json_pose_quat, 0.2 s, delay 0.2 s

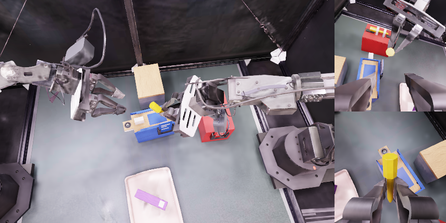R 126 -61 217, 24 59 -77, 92 -39 -1, 9. L 140 41 276, -9 -81 -58, -95 -10 29, 40. Camera -122 -38 732, 43 -6 -90, -14 -99 0
{"right": {"position": [0.126, -0.061, 0.217], "rotation": [0.191, -0.783, -0.520, -0.282], "gripper": 0.009}, "left": {"position": [0.140, 0.041, 0.276], "rotation": [0.392, 0.704, -0.542, 0.238], "gripper": 0.040}}

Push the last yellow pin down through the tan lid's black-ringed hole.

{"right": {"position": [0.116, -0.045, 0.224], "rotation": [0.205, -0.765, -0.537, -0.291], "gripper": 0.000}, "left": {"position": [0.133, 0.032, 0.283], "rotation": [0.407, 0.699, -0.539, 0.236]}}
